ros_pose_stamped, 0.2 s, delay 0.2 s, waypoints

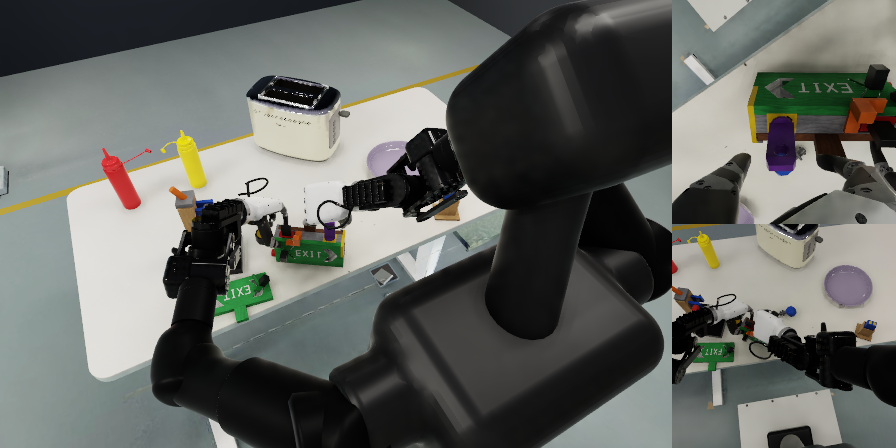R 420 11 134, 23 -15 -96, 56 83 0, 49, tips -21 109 187, -20 176 203, -34 117 152, -55 123 145, -76 129 139. L 488 95 72, -31 -36 -88, 76 -65 0, 46, tips 20 124 171, 22 204 183, 30 145 130, 52 150 125, 74 154 119. Camera -105 274 811, 58 -31 -75, -47 -88 0
right_pose: {position: {x: 0.4198, y: 0.0109, z: 0.1335}, orientation: {x: 0.288, y: 0.947, z: -0.040, w: 0.133}}
right_gripper: {position: 0.0495}
right_thumb: {thumb_x: -0.0210, thumb_y: 0.1085, thumb_z: 0.1871}
right_index: {index_x: -0.0203, index_y: 0.1758, index_z: 0.2026}
right_middle: {middle_x: -0.0338, middle_y: 0.1174, middle_z: 0.1518}
right_ring: {ring_x: -0.0549, ring_y: 0.1232, ring_z: 0.1452}
right_little: {little_x: -0.0760, little_y: 0.1293, little_z: 0.1394}
left_pose: {position: {x: 0.4880, y: 0.0952, z: 0.0724}, orientation: {x: 0.882, y: 0.404, z: -0.220, w: 0.101}}
left_gripper: {position: 0.0459}
left_thumb: {thumb_x: 0.0198, thumb_y: 0.1240, thumb_z: 0.1712}
left_index: {index_x: 0.0218, index_y: 0.2035, index_z: 0.1829}
left_middle: {middle_x: 0.0303, middle_y: 0.1453, middle_z: 0.1304}
left_ring: {ring_x: 0.0522, ring_y: 0.1501, ring_z: 0.1248}
left_little: {little_x: 0.0735, little_y: 0.1540, little_z: 0.1190}

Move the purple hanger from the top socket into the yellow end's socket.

right_pose: {position: {x: 0.4207, y: 0.0106, z: 0.1333}, orientation: {x: 0.292, y: 0.946, z: -0.040, w: 0.132}}
right_gripper: {position: 0.0563}
right_thumb: {thumb_x: -0.0210, thumb_y: 0.1096, thumb_z: 0.1869}
right_index: {index_x: -0.0203, index_y: 0.1757, index_z: 0.2026}
left_pose: {position: {x: 0.4877, y: 0.0948, z: 0.0723}, orientation: {x: 0.882, y: 0.404, z: -0.221, w: 0.101}}
left_gripper: {position: 0.0000}
left_thumb: {thumb_x: 0.0197, thumb_y: 0.1238, thumb_z: 0.1712}
left_index: {index_x: 0.0218, index_y: 0.2032, index_z: 0.1830}
